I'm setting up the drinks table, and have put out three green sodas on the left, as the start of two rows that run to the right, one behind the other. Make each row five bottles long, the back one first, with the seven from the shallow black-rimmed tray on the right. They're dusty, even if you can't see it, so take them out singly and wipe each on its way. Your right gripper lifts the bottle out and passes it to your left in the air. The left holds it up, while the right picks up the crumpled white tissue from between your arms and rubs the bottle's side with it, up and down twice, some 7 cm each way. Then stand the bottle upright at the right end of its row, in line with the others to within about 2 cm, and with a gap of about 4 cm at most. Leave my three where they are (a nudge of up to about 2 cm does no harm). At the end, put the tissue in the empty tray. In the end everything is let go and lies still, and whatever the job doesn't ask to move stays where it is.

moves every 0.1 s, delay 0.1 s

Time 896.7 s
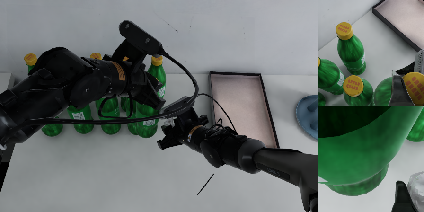C556 R518660344465573559585498553033 L505607341548570553572503431028

R564496554489523498500 L532523524493497495490
R567495548489523498500 L521519523493496496490
R576503533485523497500 L507511521497497498490
R580507524482523497500 L497504520500497500490
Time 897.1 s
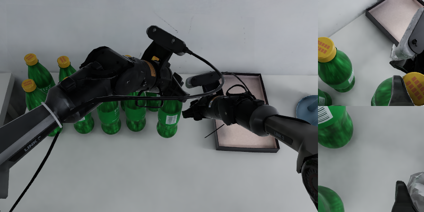C556 R539660360484583554595499530033 L516617349550571549574495433028

R581507514481521498500 L493498513
R580505508482520498500 L492494509
R562503502486516499500 L493493505
R544501499490512500500 L495493503
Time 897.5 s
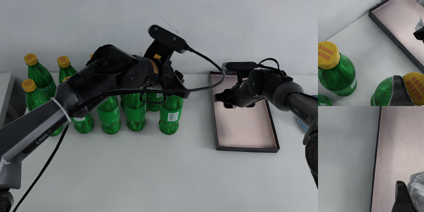C556 R565662366498593538600500506033 L516619352549572550575495434028

R523500499495507501500 L495494502
R511499501498503501500 L495495502
R505499502 L495496502
R503499503 L495497502
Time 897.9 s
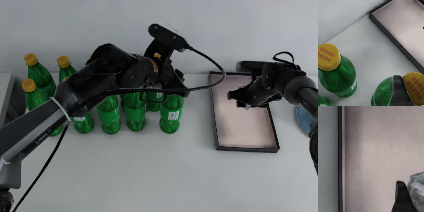C556 R573663365500595532600500499033 L516619353549571550575495434028

R503498503 L496497501
R503498503 L497498500
R502498502 L499498499
hold
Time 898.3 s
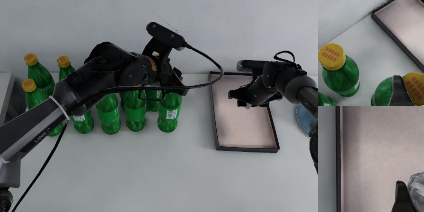C556 R573663365501595532600500499033 L515618353548571551576495435028

hold
hold
hold
hold
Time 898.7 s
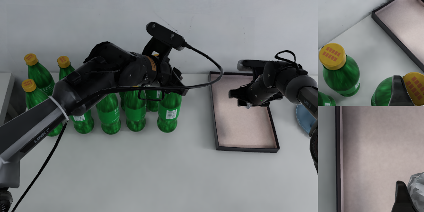C556 R573663366500595532600500498033 L515618353548571551576495435028

hold
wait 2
R500515500 L496508504500499500490
R500530500 L493516508501498501490
R500537500 L494521507
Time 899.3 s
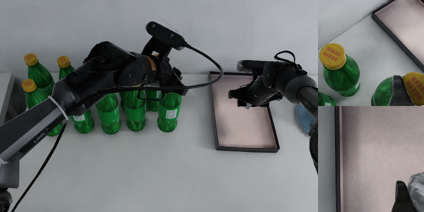C556 R573664366500595531600500498033 L515618353548571551576495435028

R500536500 L495523506
R500525501 L497518504
R500516502 L499513503
R500508501501500500520 L500508502500499499514
